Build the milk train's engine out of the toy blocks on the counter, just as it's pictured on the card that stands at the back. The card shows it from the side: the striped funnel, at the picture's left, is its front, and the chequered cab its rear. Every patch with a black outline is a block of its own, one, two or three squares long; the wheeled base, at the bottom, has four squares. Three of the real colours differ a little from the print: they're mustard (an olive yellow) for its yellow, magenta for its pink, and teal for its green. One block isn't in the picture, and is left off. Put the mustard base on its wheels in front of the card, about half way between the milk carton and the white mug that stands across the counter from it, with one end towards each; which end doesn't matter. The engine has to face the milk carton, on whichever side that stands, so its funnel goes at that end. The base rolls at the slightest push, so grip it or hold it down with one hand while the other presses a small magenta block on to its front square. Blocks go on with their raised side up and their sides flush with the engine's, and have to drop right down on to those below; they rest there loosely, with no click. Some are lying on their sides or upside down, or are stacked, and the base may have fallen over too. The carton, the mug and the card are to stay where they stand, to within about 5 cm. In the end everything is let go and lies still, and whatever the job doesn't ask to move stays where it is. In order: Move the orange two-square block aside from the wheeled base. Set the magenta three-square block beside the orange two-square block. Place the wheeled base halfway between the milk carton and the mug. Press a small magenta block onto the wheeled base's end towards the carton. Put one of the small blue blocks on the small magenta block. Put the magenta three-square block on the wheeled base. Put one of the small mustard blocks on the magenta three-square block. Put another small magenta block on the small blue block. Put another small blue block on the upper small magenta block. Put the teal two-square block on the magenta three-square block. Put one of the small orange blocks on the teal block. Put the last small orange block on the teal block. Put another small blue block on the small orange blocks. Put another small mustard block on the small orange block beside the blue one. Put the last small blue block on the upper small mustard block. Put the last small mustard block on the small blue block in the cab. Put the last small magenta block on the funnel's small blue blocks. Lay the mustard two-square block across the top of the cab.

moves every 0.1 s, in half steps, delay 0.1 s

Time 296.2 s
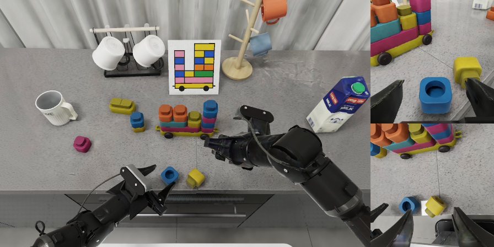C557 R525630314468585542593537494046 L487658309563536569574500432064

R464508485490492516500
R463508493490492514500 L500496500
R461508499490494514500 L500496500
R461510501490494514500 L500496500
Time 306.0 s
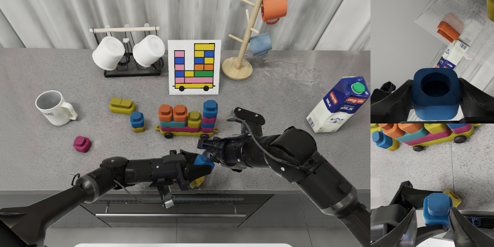C557 R517633314459583539589546496038 L516643312597516516478557579041

R486552515495500497500
R491538510
R494526507
R495520505499500498500
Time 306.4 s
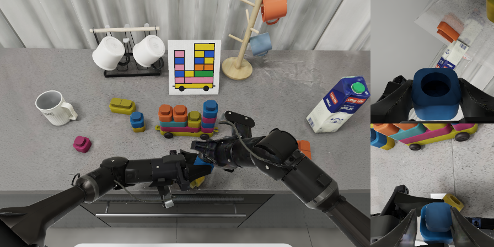C557 R516638316460584537589545496038 L516643312597516516477558579041

R495516503
R498514501
R500510502
R499510504
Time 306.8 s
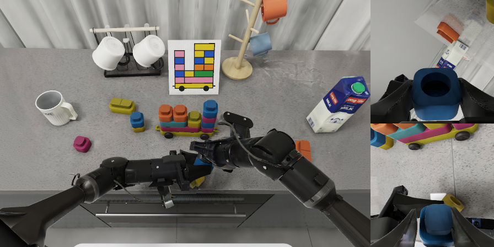C557 R515639316461584537590544495038 L516644312597516516477558579041

R499510504
R500510502
R500506502
hold
hold
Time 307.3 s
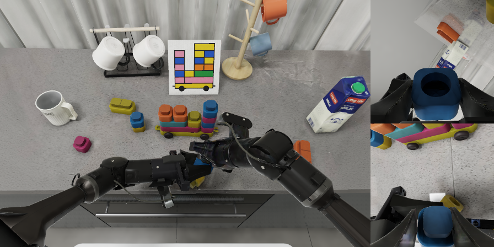C557 R515641316461585537590543495038 L516644312597516516477558579041

hold
hold
R500500500500500500462
R500500500500500500462
R498498500500500502476
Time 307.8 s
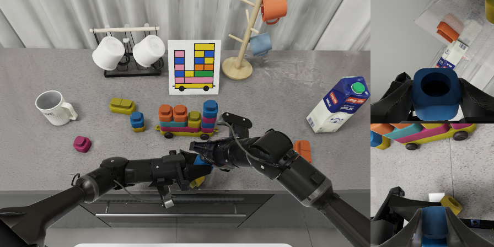C557 R515641316462585537590543495024 L516644312597516516477558579041

R500498500500500502476
R500498500500500502476
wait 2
L500500500500500500524
L500500500500500500524
L500500500500500500520
hold
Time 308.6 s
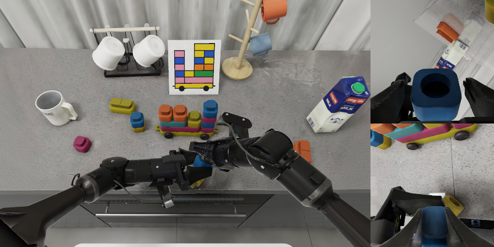C557 R515641316461584536590544495024 L516644312597516516477558579063

hold
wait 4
L476494498
L451488496
L432478502494492499500
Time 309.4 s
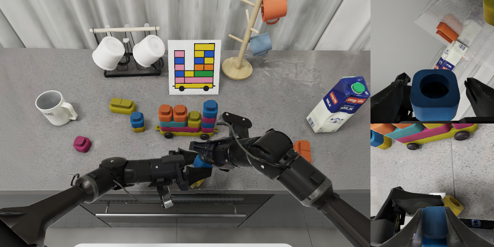C557 R515641316461584537590544495024 L513644312597517517476558578063

L426470507489486495500
L438468520482476491500
L451470533476468488500
L457474541473464485500
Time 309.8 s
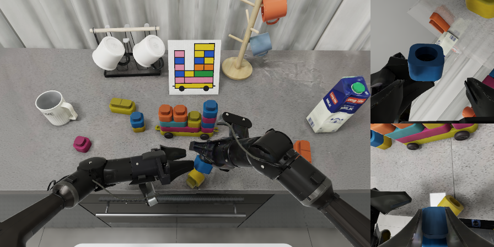C557 R515641316461584537590544495024 L503639315595514527470565570063

L457476549469460484500
R498500508503500495490 L454478553469458482500
R498500518507500487490 L452478552469458482500
R494496532513502481490 L451478548470460480500
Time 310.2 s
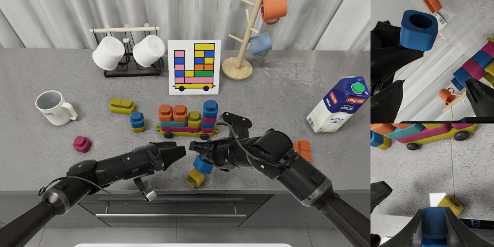C557 R515641317462585538590542495024 L497635322589512544464577552063

R491494545518502476490 L450480545468460478500
R491490553524504471490 L449482541469462476500
R490484559528504470490 L447484539469462476500
R492476560530504470490 L444484534469464474500
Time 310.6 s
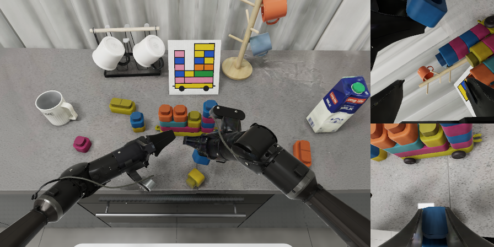C557 R513640325474585547595530498024 L489632328579510560466589531063

R492470560531504473490 L445486530469464474500
R491464555533506475490 L444488526472466473500
R489460553535506476490 L445490524472468473500
R488458549534508477490 L446492520472468471500
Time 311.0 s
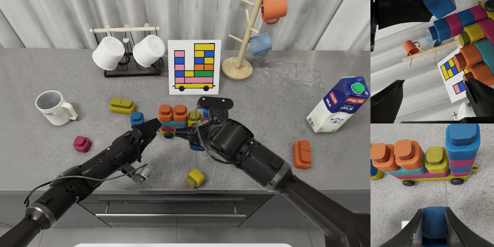C557 R510637333485579559598518501024 L480630333567509573476596510063

R489454547534508479490 L446494518472470471500
R490452543533508481490 L447496514473470469500
R491448539535508484490 L448496512473472469500
R491446535534508486490 L451498507473472467500
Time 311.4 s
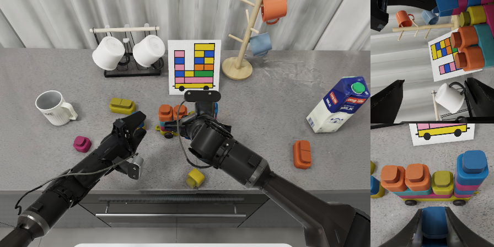C557 R506633339492571569600509501024 L472629335555511583493599492063

R492444533534508486490 L452498505475474467500
R493444529532508487490 L452502503475474467500
R496444526531508489490 L454502501475476467500
R499446522531508489490 L457504498477476468500
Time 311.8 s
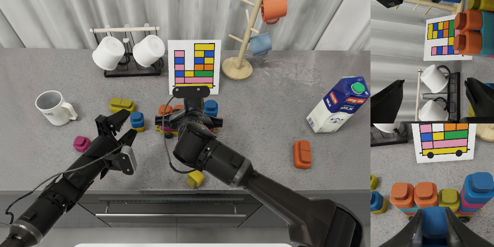C557 R501629343496563577600505501024 L463630336543514589515596478063

R499446522531508491490 L458504496477476466500
R499444520529508493490 L460506494477478466500
R502444519529508493490 L461508492477478466500
R506452516524508494490 L465510491479480466500
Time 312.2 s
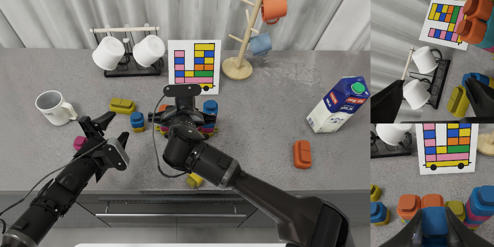C557 R498627345498556582600502501024 L456631334533519592539587468063

R512460517522508493490 L465512490479480466500
R514466518520508495490 L468512488479480466500
R514468518518508494490 L470512487479480466500
R514468518517506496490 L471514485481480467500
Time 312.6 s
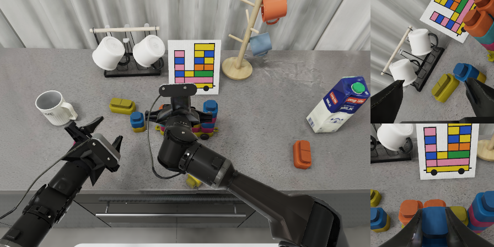C557 R497628347500554584600501499024 L450634332525525593561571465063

R514466518517506496490 L473516485481480467500
R516462518519506496490 L475518484481480467500
R518464519517506496490 L477518484479480466500
R517468516515506496490 L480518483479480466500
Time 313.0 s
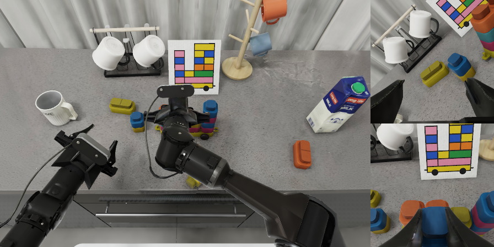C557 R496629348500554584600501499024 L446637328519532593579551466063

R515474514513506497490 L480520481481482467500
R515476514513506497490 L482520479481482467500
R516474512513506497490 L484522480481482469500
R518470511513504497490 L490514489488488481500
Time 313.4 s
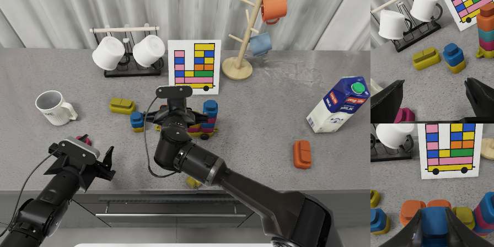C557 R495632349500554584600501499024 L444641323517539590592527471063

R518468509513504497490 L492512492489490485500
R520466509513506497490 L492512492491490487500
R520466509511506497490 L492512492491490487500
R520466509511506497490 L491510494492492490500
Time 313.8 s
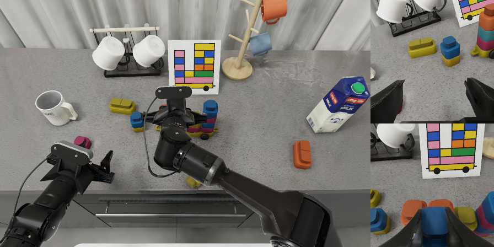C557 R495632349500554584600501500024 L443643321516544588596512476063

R521464507513506497490 L493510496493494494500
R521460507513506497490 L493510496493496494500
R521458507515506497490 L493512496493494494500
R521460507513506497490 L493510496495496497500
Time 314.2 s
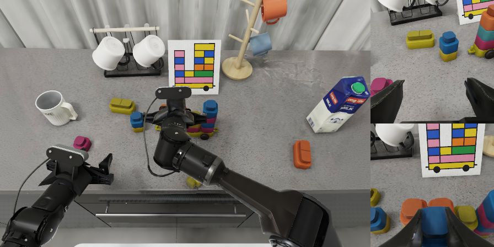C557 R495633350501554584600500499024 L443645318517547587598501480063

R517466506511504498490 L494508501
R512474503506502499490 L493504504499500506500
R506486499 L492502508500500510500
R504496501 L492500508502500511500
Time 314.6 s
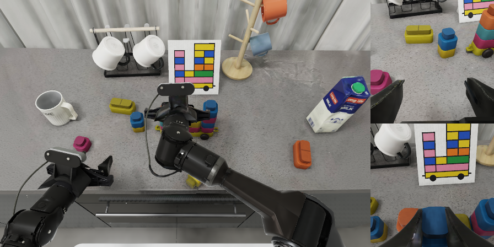C557 R497628350502550586600500497024 L443646317518548586598497481063

L493498511502500511500
L491498510503500511500
L496498509503502511500
L498498508502502507500
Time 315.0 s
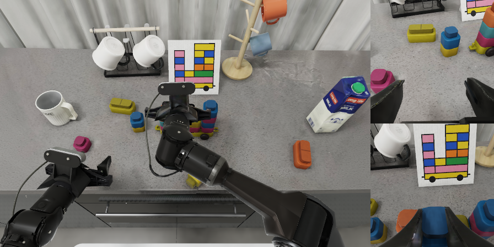C557 R497628350502550586600500497024 L442646318515548586598500482063

L501496506
L501494506
L501494504
L501496502
